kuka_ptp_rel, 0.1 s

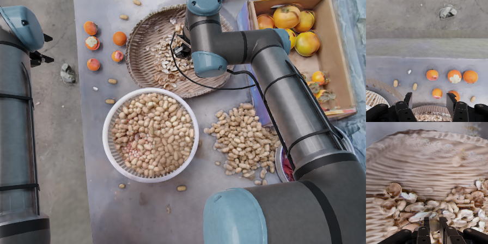R joints 89 -56 86 -119 -90 -19, 679 -90 63, 0 0 -100, -31 95 0, 19. L joints 97 -59 72 -99 -114 98, 679 314 202, 0 -41 -91, 100 -1 0, 55. Camera 354 39 884, 13 -9 -99, -13 -99 7

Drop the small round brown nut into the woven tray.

R: PTP_REL {A1 0.01, A2 0.17, A3 -0.13, A4 0.06, A5 0.00, A6 0.01}
R: GRIP(5.6)
L: GRIP(55.5)
